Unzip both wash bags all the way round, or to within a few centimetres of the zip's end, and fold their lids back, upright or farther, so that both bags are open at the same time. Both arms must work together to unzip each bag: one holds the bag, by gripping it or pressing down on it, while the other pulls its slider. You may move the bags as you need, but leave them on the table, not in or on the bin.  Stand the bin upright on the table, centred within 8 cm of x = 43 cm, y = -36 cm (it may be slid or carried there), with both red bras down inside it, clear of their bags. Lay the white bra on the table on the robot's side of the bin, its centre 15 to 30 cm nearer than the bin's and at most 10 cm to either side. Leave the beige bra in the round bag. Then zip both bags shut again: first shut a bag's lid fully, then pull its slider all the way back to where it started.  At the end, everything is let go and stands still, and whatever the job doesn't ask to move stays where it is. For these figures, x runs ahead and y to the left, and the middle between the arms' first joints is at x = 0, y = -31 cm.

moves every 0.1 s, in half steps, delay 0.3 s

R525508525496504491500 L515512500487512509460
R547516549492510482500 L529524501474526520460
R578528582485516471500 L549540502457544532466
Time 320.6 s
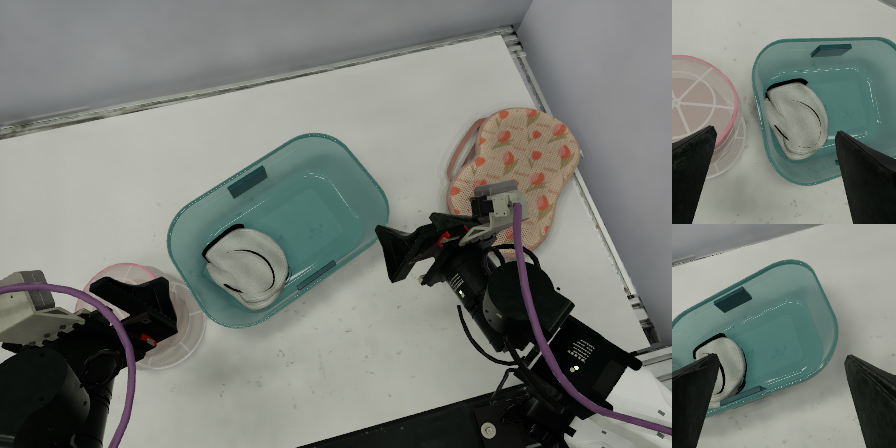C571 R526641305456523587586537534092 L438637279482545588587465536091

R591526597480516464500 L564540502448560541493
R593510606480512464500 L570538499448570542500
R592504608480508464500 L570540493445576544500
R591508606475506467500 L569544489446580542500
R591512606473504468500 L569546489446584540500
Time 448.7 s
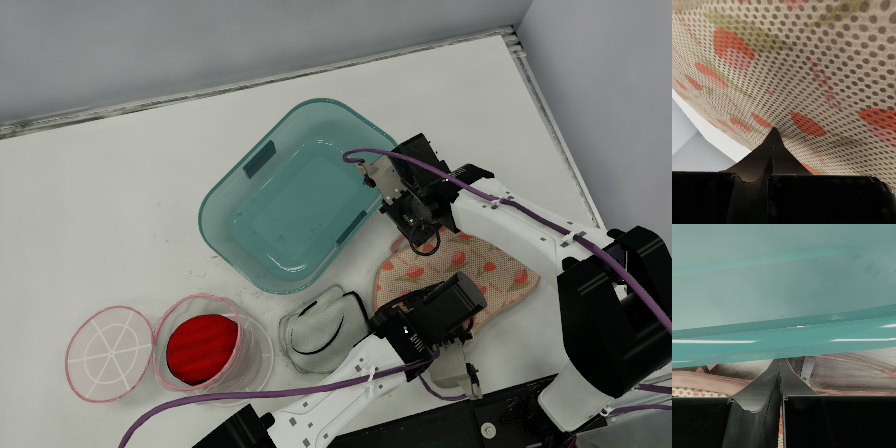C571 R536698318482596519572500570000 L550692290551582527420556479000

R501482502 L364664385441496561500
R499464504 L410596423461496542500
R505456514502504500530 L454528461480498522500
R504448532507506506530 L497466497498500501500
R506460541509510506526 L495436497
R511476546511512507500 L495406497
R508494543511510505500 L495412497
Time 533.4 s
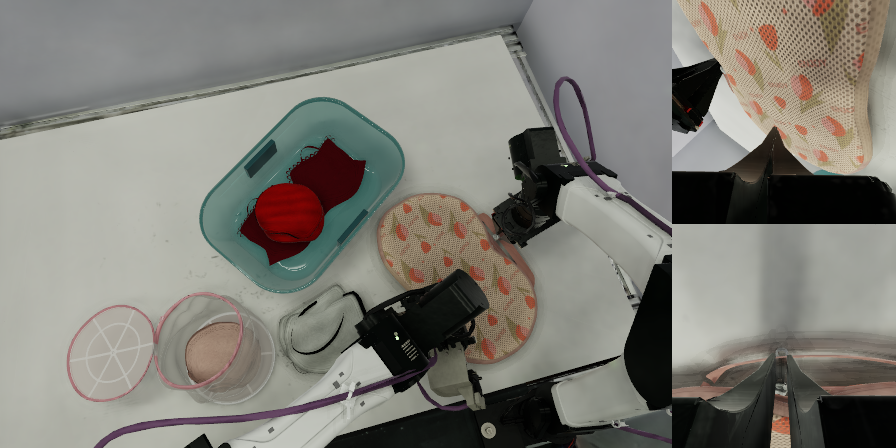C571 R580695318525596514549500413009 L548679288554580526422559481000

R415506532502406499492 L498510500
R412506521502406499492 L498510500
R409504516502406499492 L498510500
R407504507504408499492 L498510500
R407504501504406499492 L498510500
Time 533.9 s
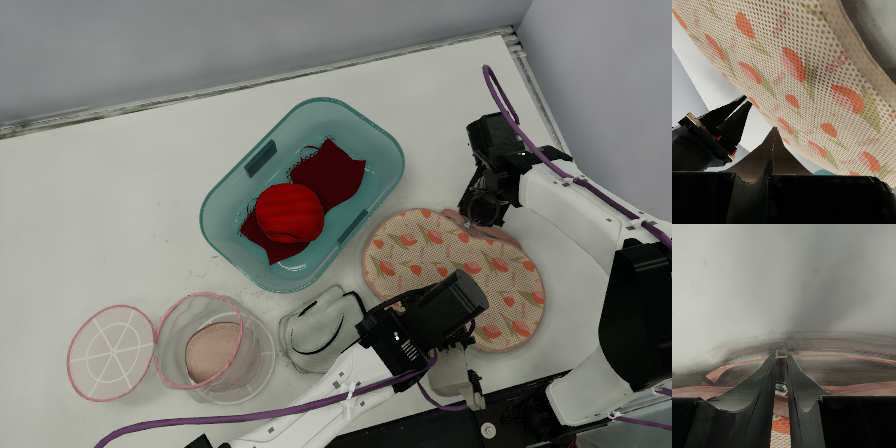C571 R565695326514596525588500452009 L548679288554580526422559481000

R410504487504408499492 L498510500
R412504482504408499492 L498510500
R420504475506414501492 L498508500
R426504473506418501492 L498508500
R444504476506432501492 L500508500
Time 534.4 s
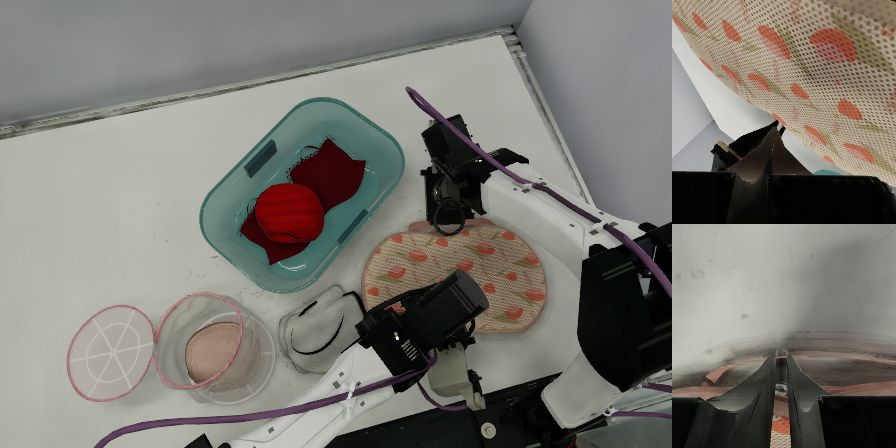C571 R547695324497596527600500510009 L548679288554580526422559481000

R458504477506444501492 L500506500
R475504485504462501492
R488504491504476501492
R495504495504486499492 L500512500
R497504497504492499492 L502526500
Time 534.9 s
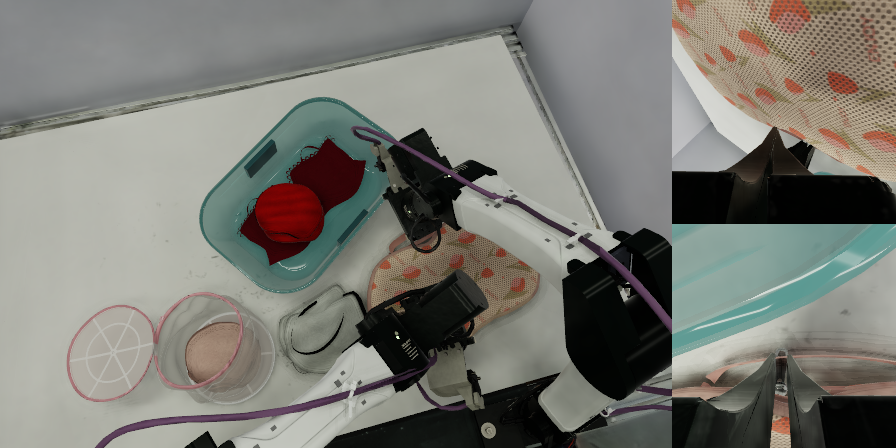C571 R536695319486596524588501548009 L548680288553581526421558480000

R497504497504494499492 L502544500
R497504497504494499492 L505554503
R499504496 L509554506
R501504496 L512550509506500493500
R502502499 L500554498500498500500
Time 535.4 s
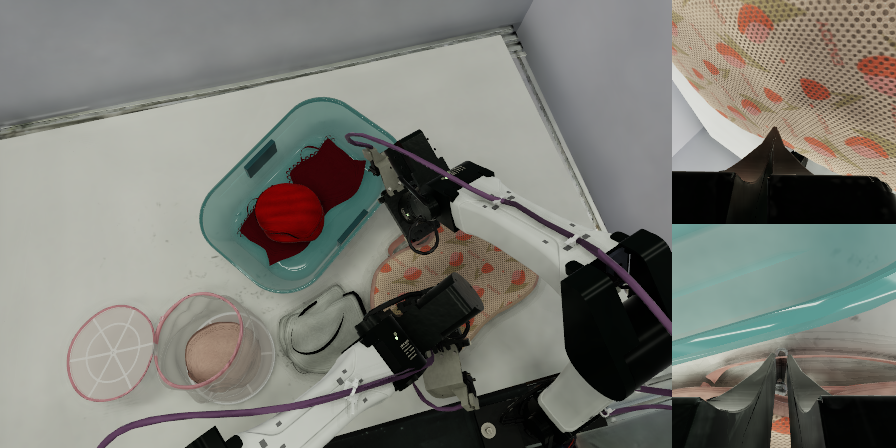C571 R534695319484596523583501555009 L546685287551582525420556479000

L482570483489498510500
R500496502 L450602461477496525500
R500496502 L424634441465494539500
R498498501 L398662421456492551500
L373690400445492562500
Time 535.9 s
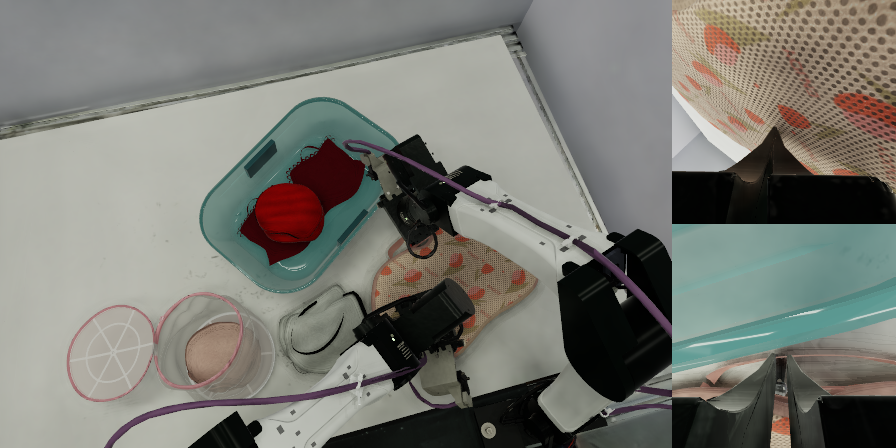C571 R535697318484596523582500557009 L547692288553581526421558481000

R498500501 L343714378436490574500
R498502501 L314738356424488586500
L314736356424488586500
L317730359427488585500
L317726359427488585500
L319724359427488585500
L317726359427488585500
L319724359427488585500
L319722359427488583500
L319724359427488583500
R504500507500488502492 L319722359427488583500
R511500513500474502492 L319724359427488585500
R523500522500474500492 L319724359427488585500
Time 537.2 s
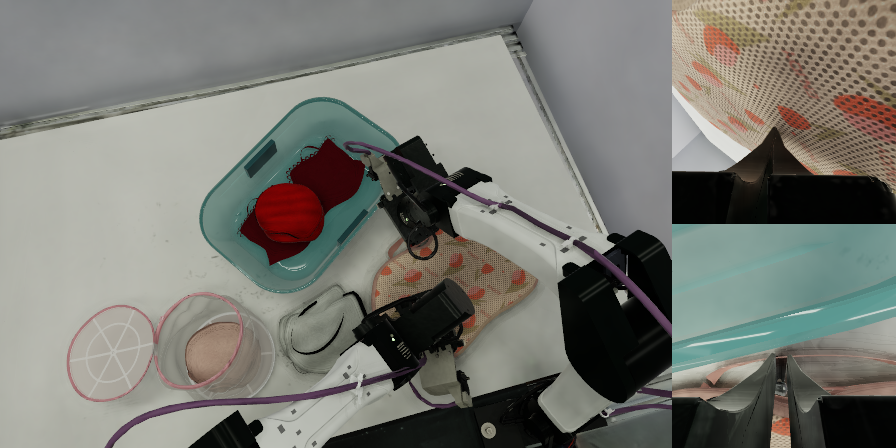C571 R534697318483596524582500557009 L548692288553580526421559481000

R530500528502478500493 L319726359427488585500
R542500538502488499492 L319722359427488583500
R552500546503496497492 L319722359427488583500
R561500553504504493492 L318724357427488585500
R566500556504508491492 L314732354424488586500
R568500558507514489492 L310730353424488588500
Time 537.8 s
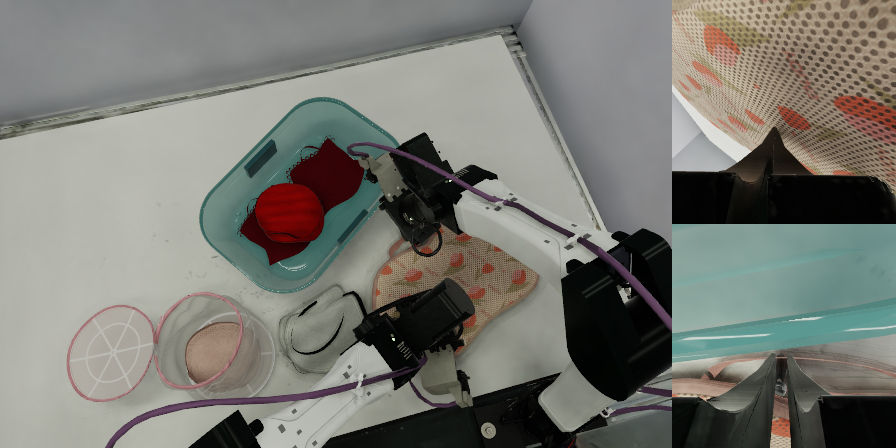C571 R534697318477595520576505565009 L548692288554580527421559481000

R569500561505520487492 L310732353424488588500
R567500560506520485492 L309732352424488588500
R564500558506520485492 L309730352424488588500
R555500551506516485492 L309730352424488588500
R548500545506512485492 L309730352424488588500
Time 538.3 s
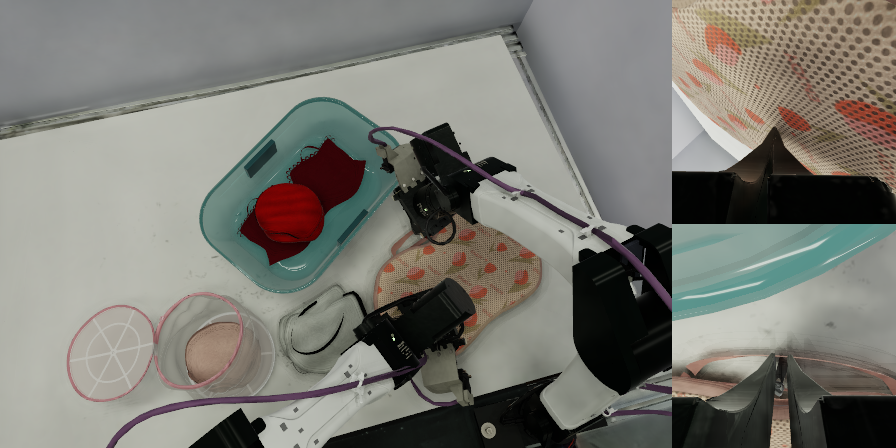C571 R540697322475595520579508560009 L549692289555579527422560482000

R541500541506510485492 L309730352424488588500
R540500539506510485492 L309730350424488588500
R538500538506508485492 L309730352424488588500
R538500538506508485492 L309730352424488588500
R534500536507508487492 L309730352424488588500
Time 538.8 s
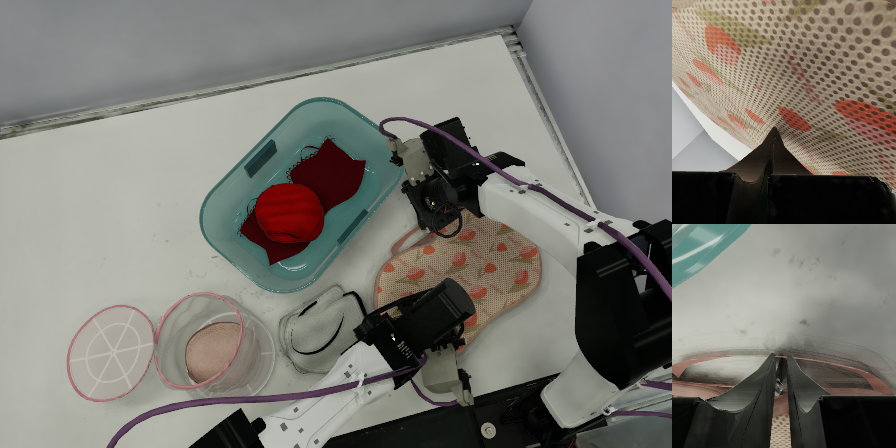C571 R542697324476595521582508557009 L549692289555579527422560482000

R528500530509506490492 L309730352424488588500
R515498522508502492492 L309730350424488588500
R508500517508500494492 L309730350424488588500
R503500513505498495492 L309730352424488588500
R499498510 L309730352424488588500
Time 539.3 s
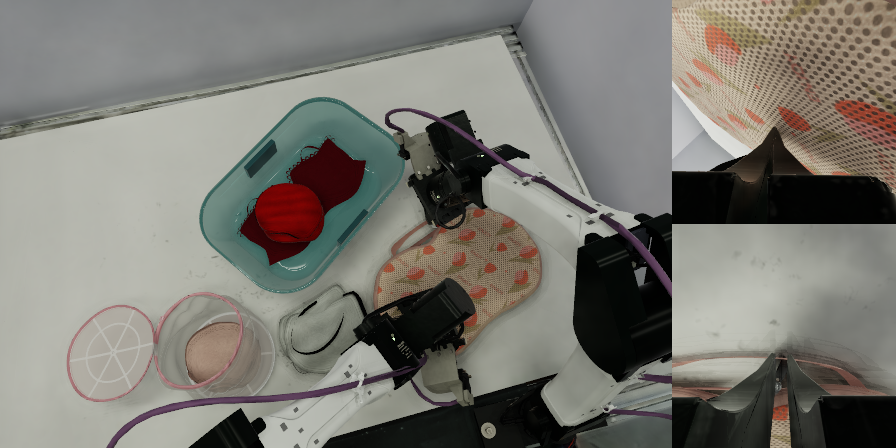C571 R546697326481596522584505553009 L549692289555579527422560482000

R496500507 L309730352424488588500
R492500506 L309730350424488588500
R491498504 L309730352424488588500
R491498504 L309730352424488588500
R506498510501504504492 L309730352424488588500
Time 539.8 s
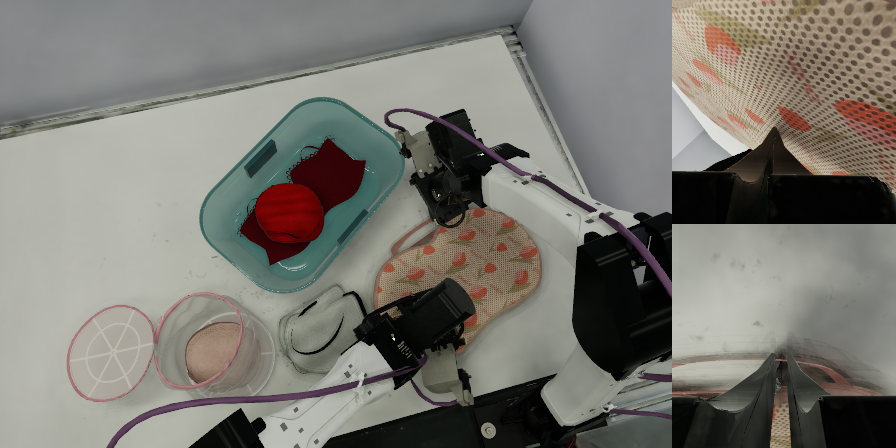C571 R548697328485596524585500553009 L549692289555579527422560482000

R519498515501510504492 L309730352424488588500
R539498526503528505492 L309730350424488588500
R553498534501542504492 L309730352424488588500
R562500532501558504492 L309730352424488588500
R565500529500566502492 L309730350424488588500
R565500519500570502492 L309730350424488588500
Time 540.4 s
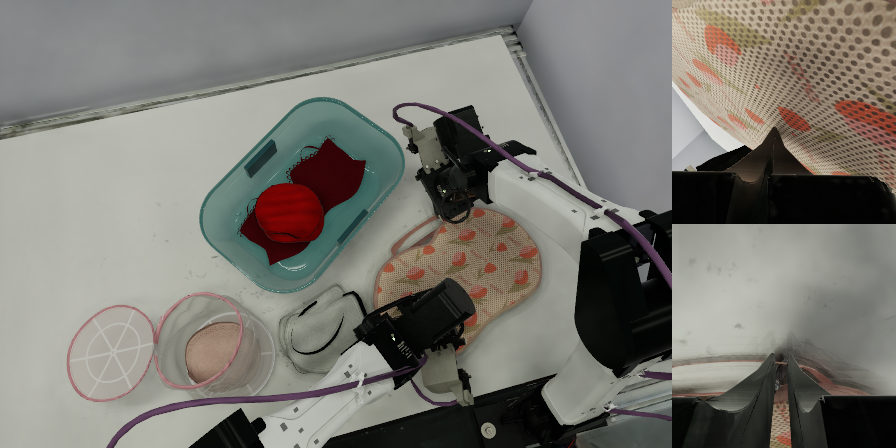C571 R552697330486596526588500548009 L549692289555579527422560482000

R565500512499574504492 L309730350424488588500
R565500504499576504492 L309730352424488588500
R566500500499580504492 L309730350424488588500
R562500493500582506492 L309730352424488588500
R561500489502586507492 L309730350422488587500
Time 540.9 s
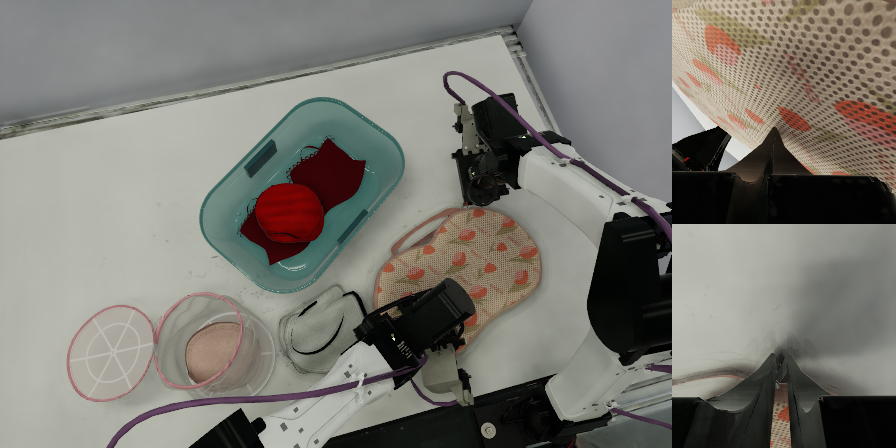C571 R566697336497596529599499514009 L549692289555579527422560482000

R558498482505590505492 L309730350422488587500
R557498477507592506492 L309730350422488587500
R559498470509594504492 L309730350422488587500
R559498461512596503492 L309730350422488587500
R557498455510596501492 L309730350424488588500
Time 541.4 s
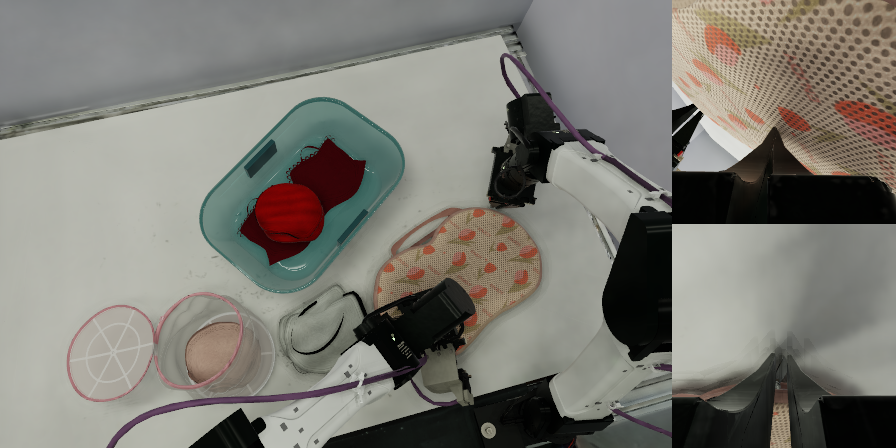C571 R580697334510597524597497474009 L549692289555579527422560482000

R555498448510594501492 L309730350422488587500
R548498442510592501492 L309730350422488587500
R550498432506592500492 L309730350422488587500
R544498425506594500492 L309730350424488588500
R537498421506594500492 L309730350424488588500
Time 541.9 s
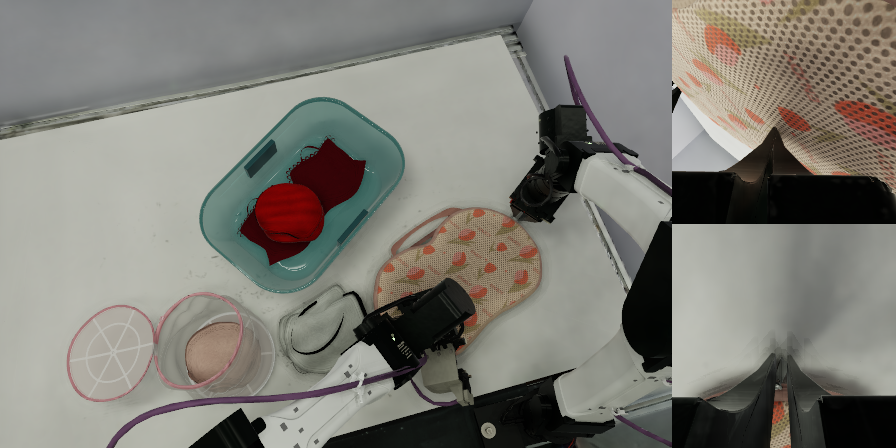C571 R591697327519596519575498434009 L549692289555579527422560482000

R533498411505596497492 L309730350422488587500
R526498406503596497492 L309730350422488587500
R515500401501596496492 L309730350422488587500
R508500397500596498492 L309730350424488588500
R497500392498596500492 L309730350422488587500
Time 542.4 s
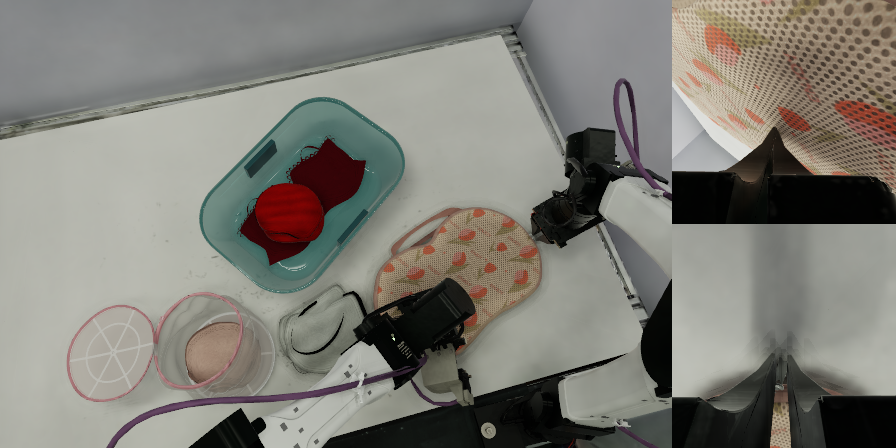C571 R598697317526596511541499409009 L549692289555579527422560482000

R486500385496596501492 L309730350422488587500
R477500381493594502492 L309730350422488587500
R468500376493592504492 L309730350422488587500
R455500375492586508492 L309730350424488588500
R447500377489578510492 L309730350424488588500
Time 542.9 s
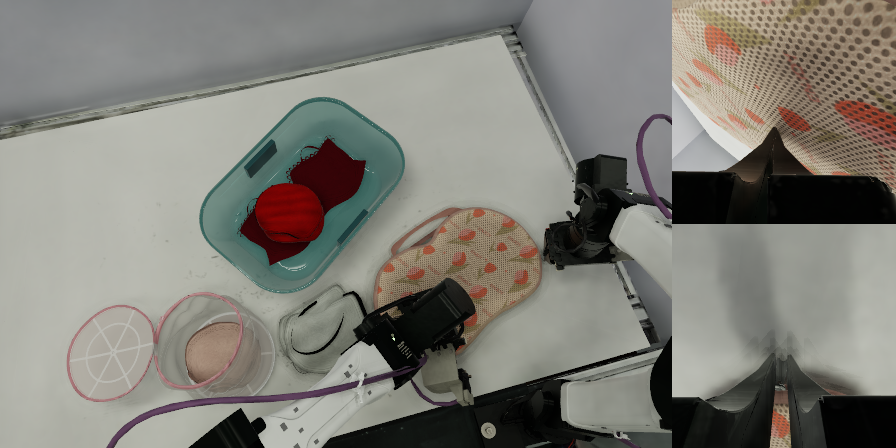C571 R601697306532595502497503400009 L549692289555579527422560482000

R443500393489566512492 L309730350422488587500
R441500407490556514492 L309730350422488587500
R449500423490542514492 L309730350422488587500
R452500436492532515492 L309730350422488587500
R456500447492524516492 L309730350422488587500
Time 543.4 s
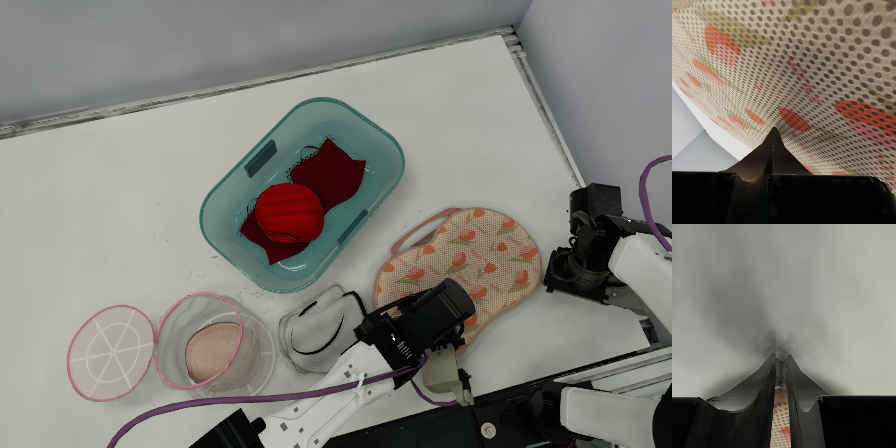C571 R600697294532594492463505407009 L549692289555579527422560482000

R458500452492520516492 L309730350422488587500
R458500452492518516492 L309730350422488587500
R458500452492518516492 L309730350424488588500
R458500452492516516492 L309730350422488587500
R462502455490514516492 L311730351424488588500
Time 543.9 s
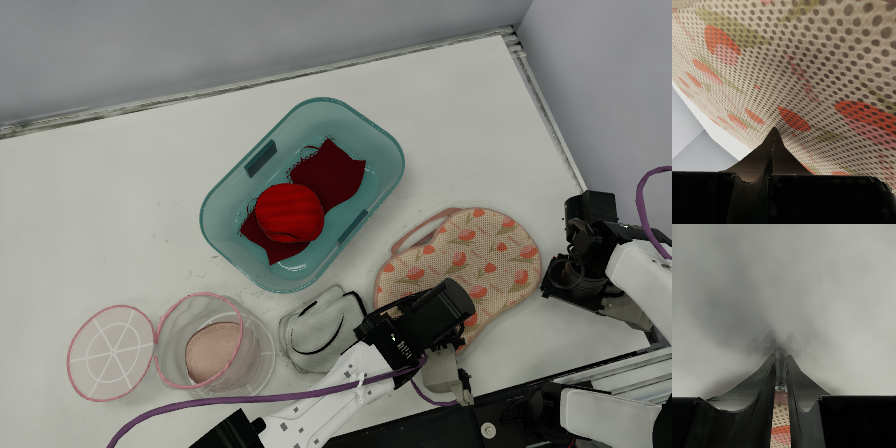C571 R599697291532594489453506412009 L549692289555579527422560482000

R463502460487510517492 L312732353424488588500
R465504466487508517492 L312732353424488586500
R465502466487506517492 L314730354424488586500
R465502468487506517492 L314728354424488586500
R467502469487504517492 L314732354424488586500
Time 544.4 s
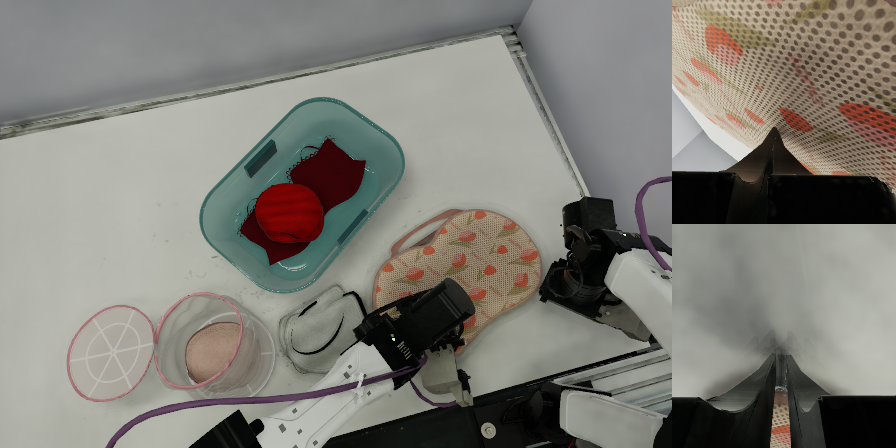C571 R598696289533594489449508415009 L548692288554580527422559481000

R473502475490504514526 L360662392444490564500
R478502480491502510526 L407590429462494542500
R487500486494502507523 L454524463482496522500
R505504489494500499500 L498460500500500502500
R511506490493502496500 L498430500
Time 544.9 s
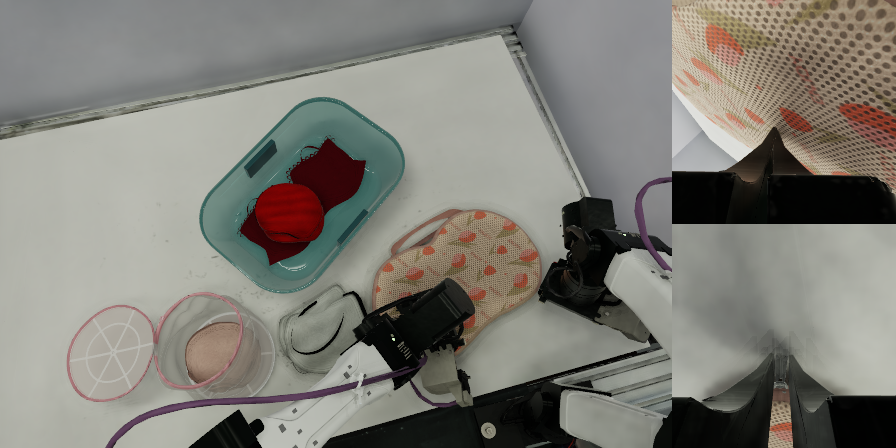C571 R597696289531595490448508415022 L548692288554580527422559481000

R514506493495500495500 L500400500
R515506491493500494500 L502402500
R513506489493500496500 L507408506506500493500
R505468487491500496500 L473398499506500491500
R499430487491500496500 L444382494507500489500
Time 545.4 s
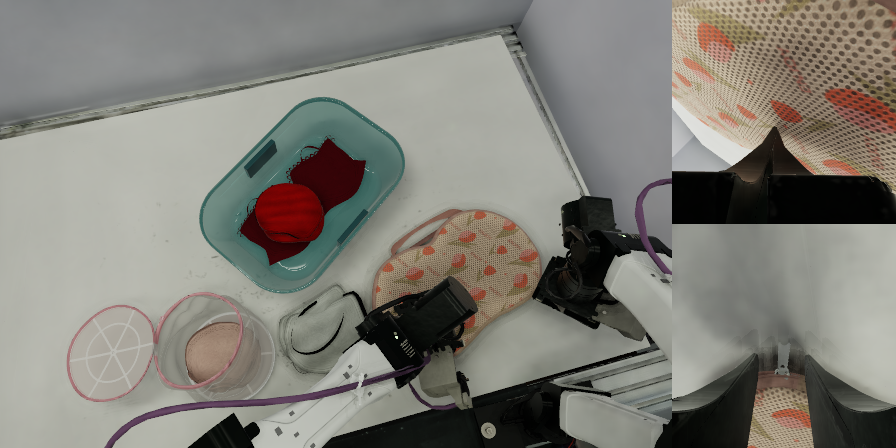C571 R596696291530595493448510415034 L546690287549584524418554479000

R486398490491486496500 L406354488507498489500
R476384490489474493500 L383338483507500487500
R469412478484446490500 L371342480507502487500
R467440467479422486500 L363362471504504491500
R469460467480404482500 L371398471492482490540
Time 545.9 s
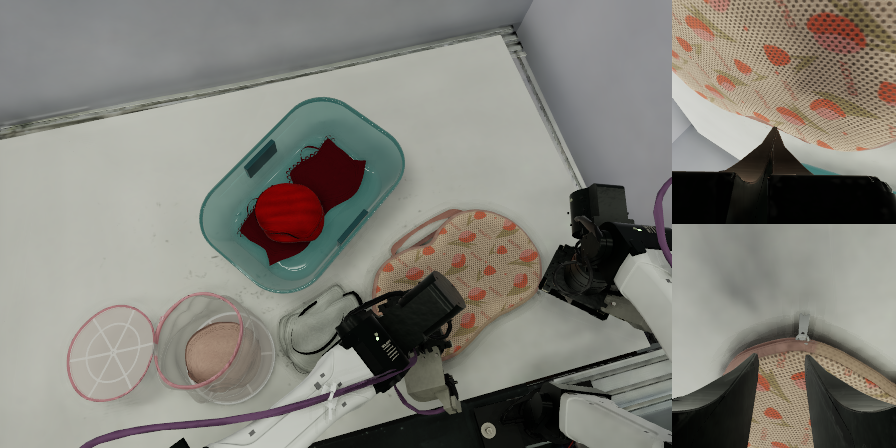C571 R595685295531595500451516415034 L536679286548584524418553477000

R471462478482396481500 L381424472483458487540
R469462490487390478500 L395446473472434480540
R467462500489388479500 L397458476463414476522
R465460508493388478500 L390462485462400472518
R464458513497386479500 L383462491462392470509
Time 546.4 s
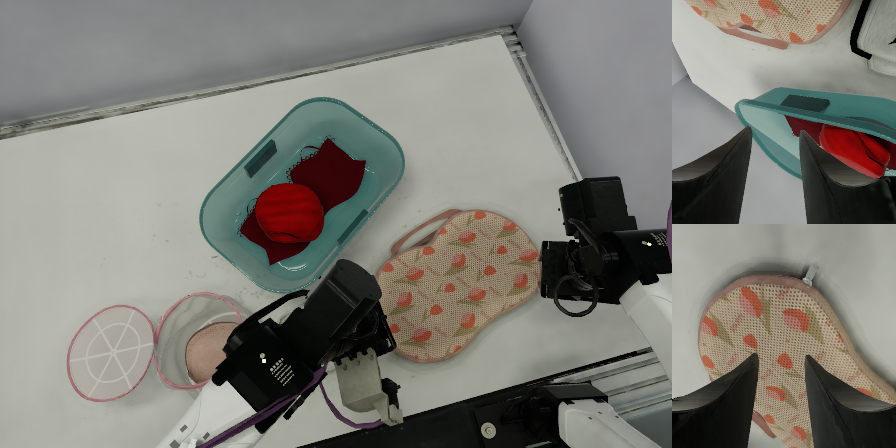C571 R586672294533593517496519402034 L511658284549582530424557469040

R461458517501386482500 L381464490465388466500
R454458517502384484500 L381464488468386465500
R450460518502384486500 L382466486470386463500
R446462519502382486500 L384466487471386462500
R442466518503380486500 L384466487473388458500
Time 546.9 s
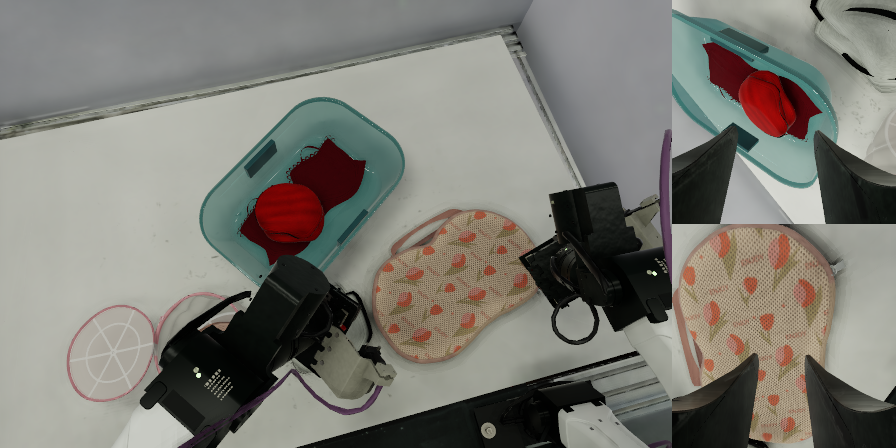C571 R578665294525590537559516421034 L492654283541583538464553424059

R440468516505380489500 L388464486478388457500
R434468510508382484500 L392460485482388456500
R428464508511382480500 L396460486485388455500
R415464503516386469500 L399460485487390455500
R409466500521392460500 L401460483489390454500
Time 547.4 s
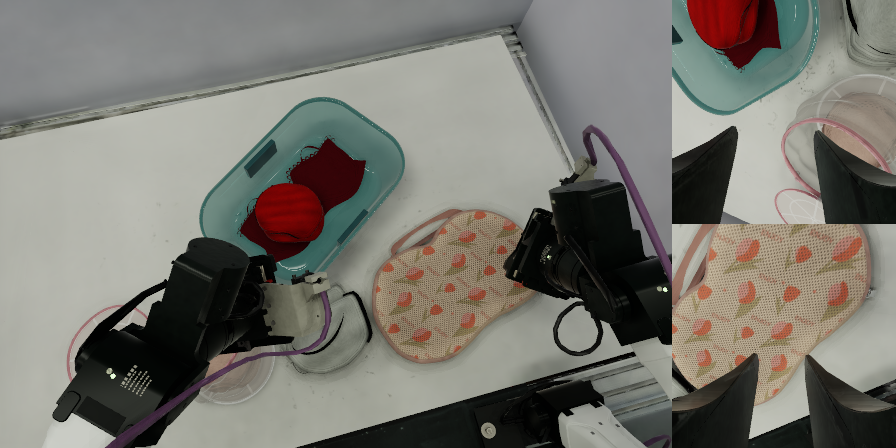C571 R569660294502588547596511475034 L470651283529584547530538413059

R405474492526398455500 L409460477493390453500
R409482491531406450500 L416458472498390452500
R414490490536412449500 L417464460495396447500
R411490492542416449500 L418476450490402444500
R407492491545418452500 L421494430489414429500
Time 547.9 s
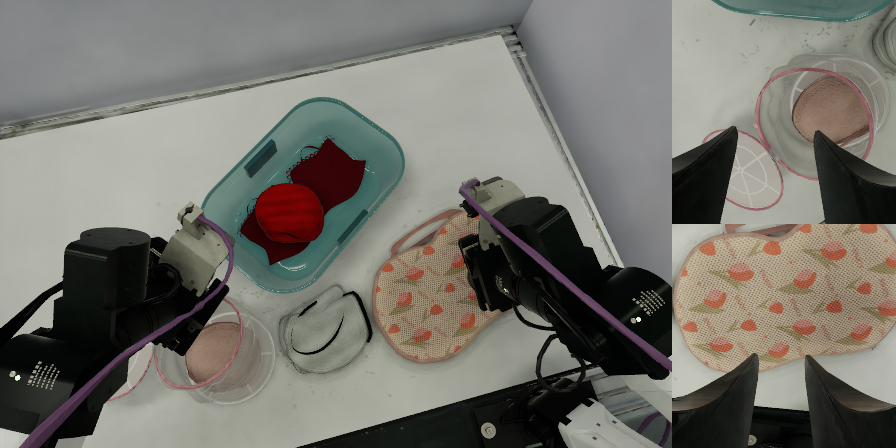C571 R553655290483586549592495539034 L450650281516585550581518444059

R405494490547418452500 L432508417492426418500
R402496489551420453500 L452516405509434409500
R400498487553420454500 L468510407527440410500
R397498484555420456500 L482506415549444420500
R395502484558420457500 L485498428565444430500
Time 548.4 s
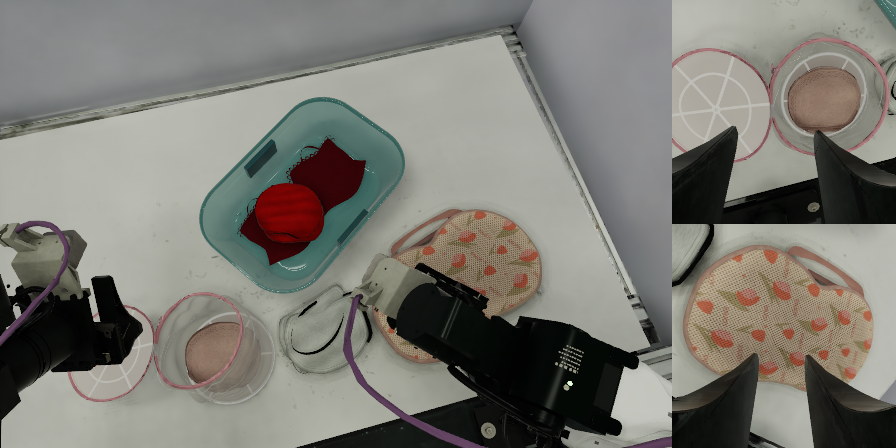C571 R533654281473579555543459581034 L427651269512585552598481510059

R391504481560420458500 L484494442578444446500
R388508478564418459500 L477490451585444460500
R392510477564424460500 L479496462586450479500
R396508478562428466500 L481500468584452493500
R411504486554442473500 L497520479564476502500
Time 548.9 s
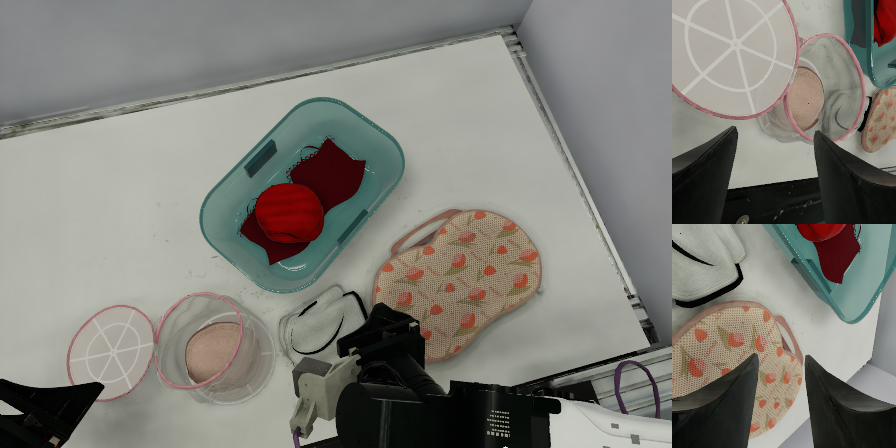C571 R515653274459570559493433574034 L418659250514566573566438543059

R424504489547452479500 L504532484545494509500
R449506499533470486500 L508540494527508515500
R470510505521484489500 L509550496519508513500
R484514506513494491500 L507542498513506520500
R490520508508498492500 L499532498511502523500
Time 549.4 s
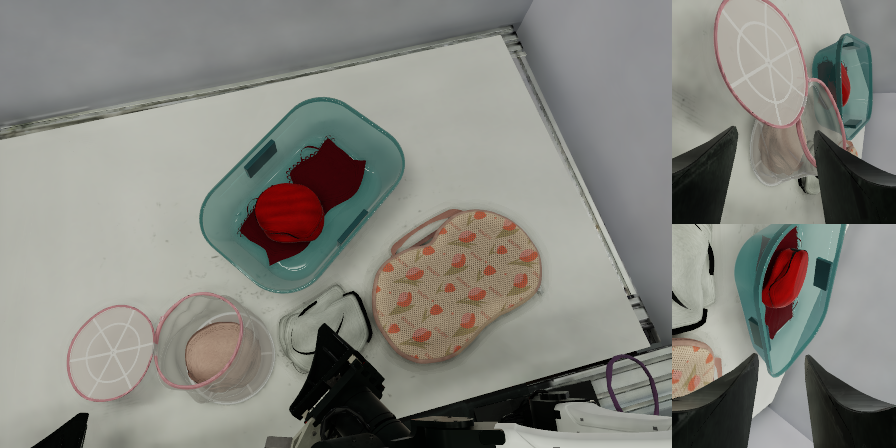C571 R497653267443559557453419536034 L412668240491533594541415534059

R492522506506500491500 L492514500509502521500
R494524507506500493500 L491502502508500518500
R497522505504502493500 L491492504509500515500
R501514504 L493488504508498510500
R501504504 L495488505509498506500
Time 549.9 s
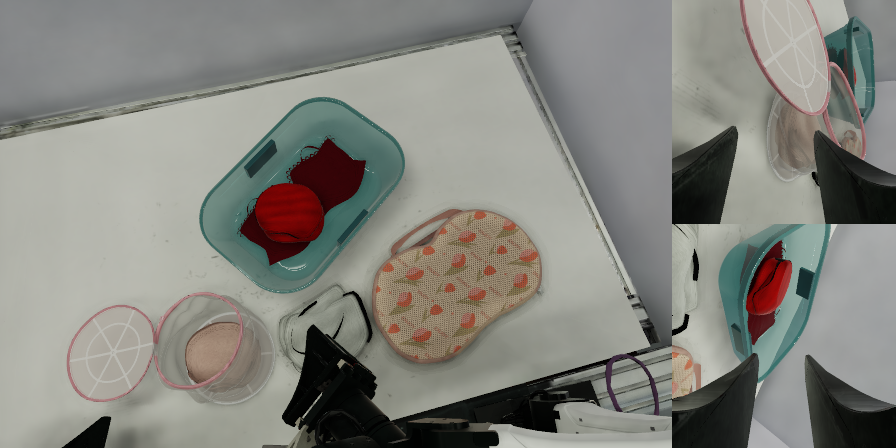C571 R495652267441557558450418529034 L415677239494530595543415529059

L495486505509496504500
L495486505507496504500
L497488505506496501500
L501492504
L501496502
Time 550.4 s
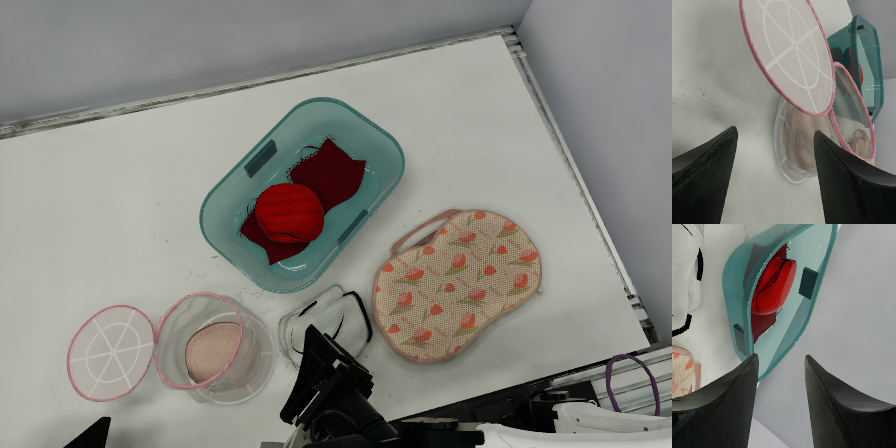C571 R494654268443557559448419527034 L414677239493528596548417528059

hold
hold
hold
L501504521
L498508541
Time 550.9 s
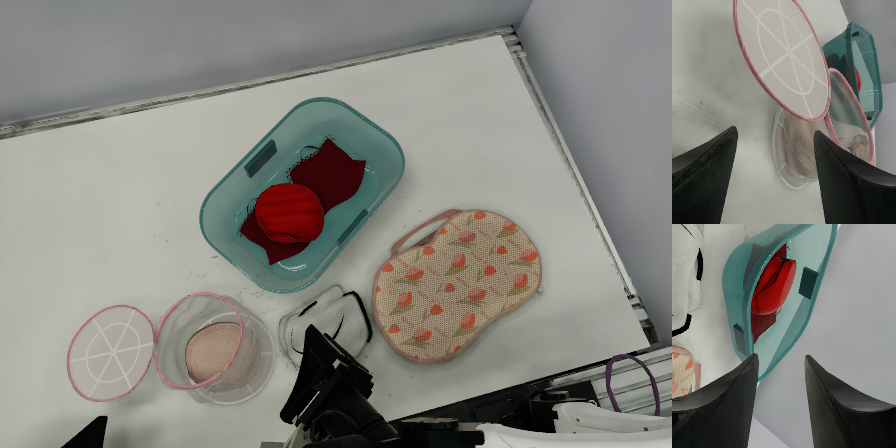C571 R494654268443557559448419527034 L413676239491526596549417527059

L492508562
L470502571
R510508501500498500466 L459496580500492492500
R517514504500498500466 L455496590496492491500
R527522507500500500478 L445486595496486499500
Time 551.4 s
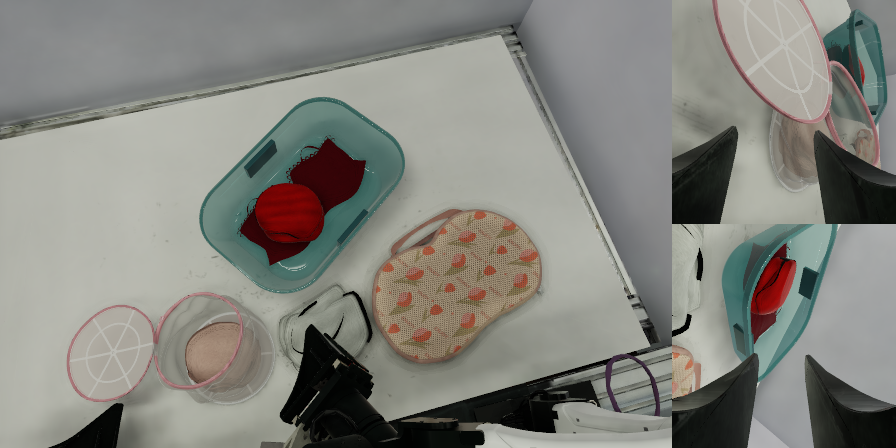C571 R494654268443557559448419527034 L417678244495527596551418525059

R532522506 L434476597498480508500
R525510506499500506500 L432450580505474522500
R521504507500500508500 L433426559511472536500
R511498505500498508500 L442408541514482567500
R505496503498498508500 L457402532513494588500
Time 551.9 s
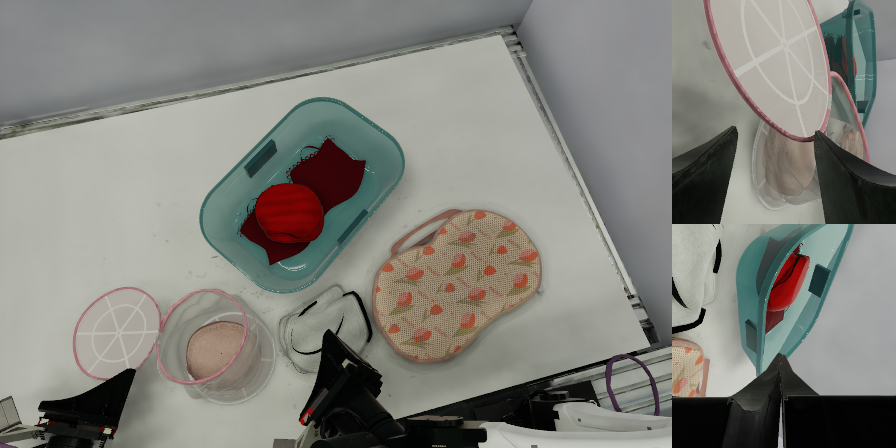C571 R498659268445559559445421527000 L420681257508531595543413525059

R501494502499498506500 L479414528503506600500
R500492502499500506500 L489432518497508602500
R500494502499498506500 L498446514494508606500
R500494500499498506500 L501452513493506608500
R500496500 L505456512492506612500
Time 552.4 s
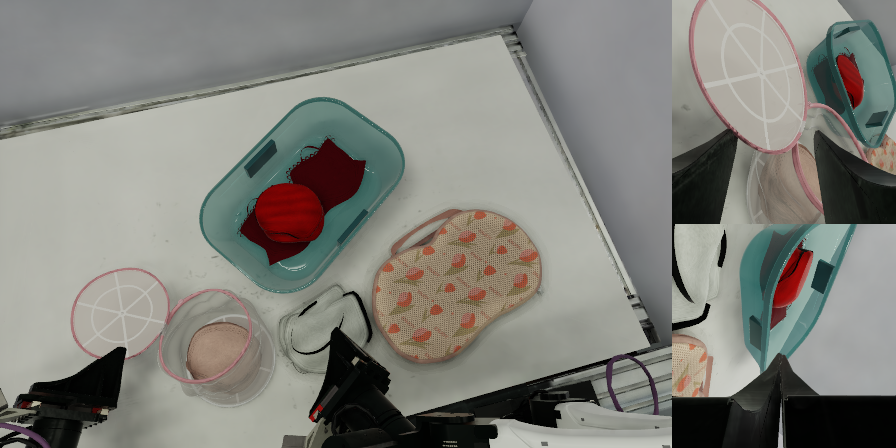C571 R501660269444558559446420527000 L419668264500525597571432517059

L503454511494504612500
L499456512492504613500
L493456511490502613500
L491460512488502611500
L488462514488504611500
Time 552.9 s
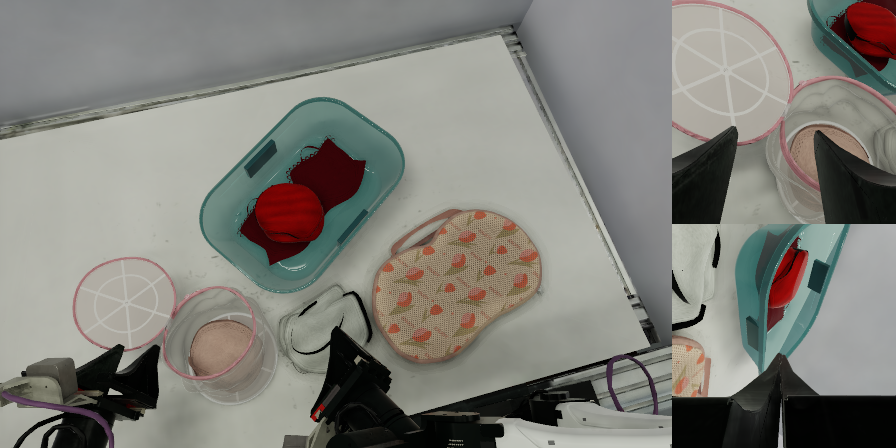C571 R500659269442556559448419527000 L431663265506529596598482499059

L483464516489506609500
L481460518492510605500
L484454523495514602500
L491452527496520598500
L501466529501514579500
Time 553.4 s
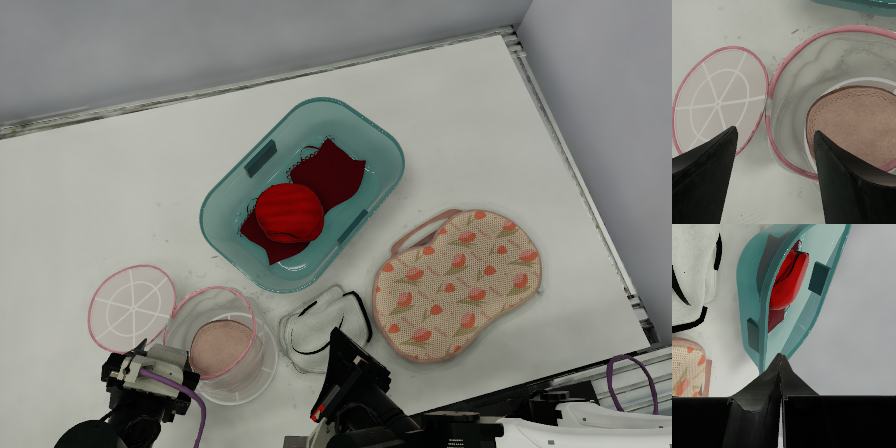C571 R500659269442557558448419527000 L441664265507545589589537474059

L511482532508508558500
L503476511514498534500
L498472491517492521500
L493472471515490512500
L488476460515486508500
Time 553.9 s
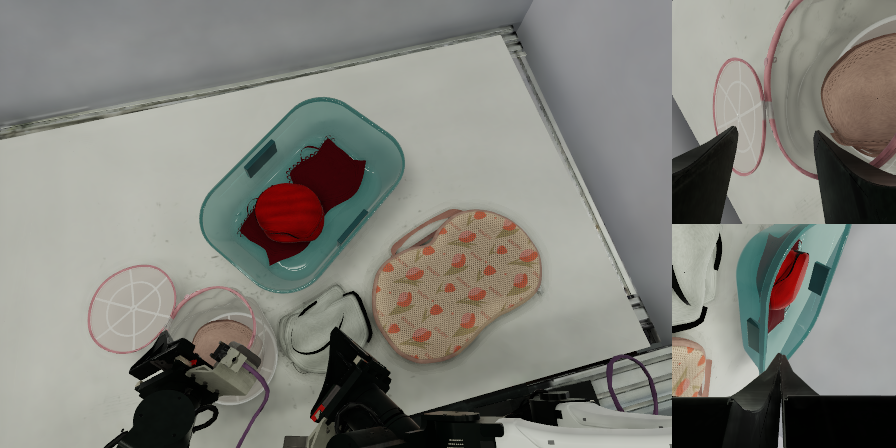C571 R500659269442557558448419527000 L446667267499557582557568454059

L481480452511484505500
L478484447509482504500
L476484442509480504500
L473482437509480506500
L471456443507478506500
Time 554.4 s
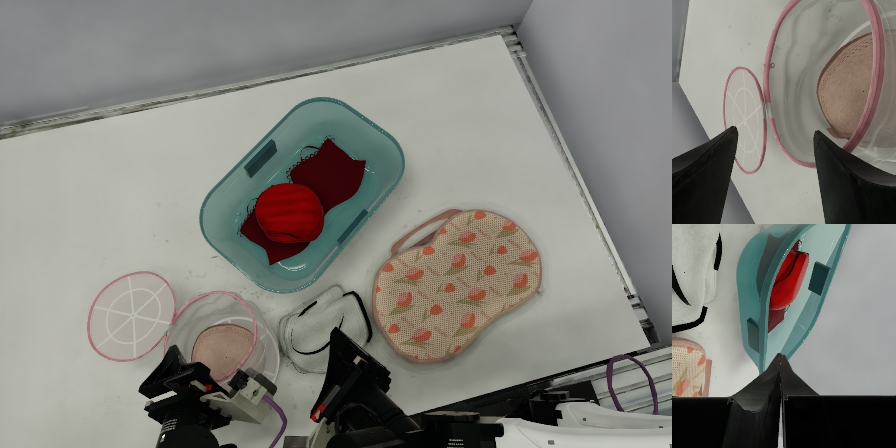C571 R500659269442557558448419527000 L450665260501553585551572453059

L468428448507478506500
L462392480506472500521
L460366511508466494521
L456394534499444479515
L463434540486432466500
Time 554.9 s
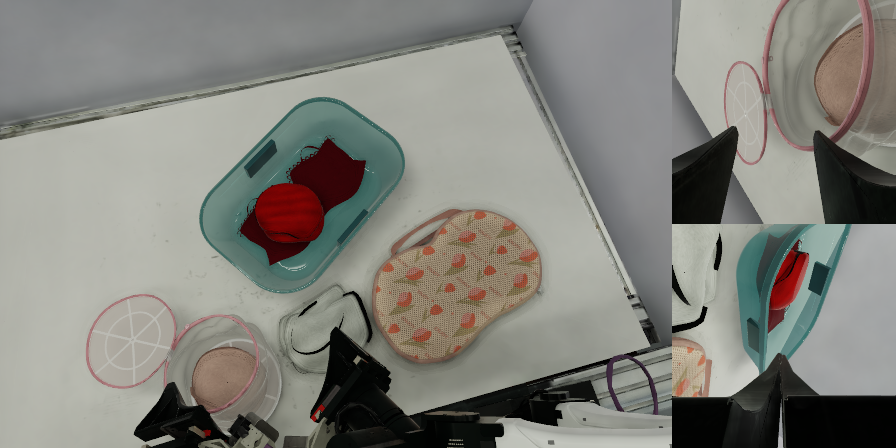C571 R500659269442557558448419527000 L451661248502556583550571451062

L473480543476424455500
L481502543474424448500
L488508547480422441500
L492506549486420441500
L495502552492416440500
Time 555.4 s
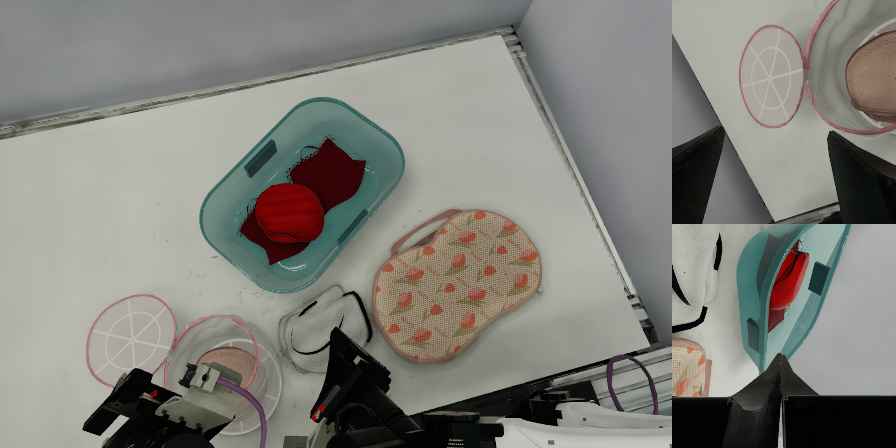C571 R500659269442557558448419527000 L444650253481567572574557466080

L494504556492414444500
L492506556493412447500
L490506555494410449500
L490506555496408450500
L488506555496406451500
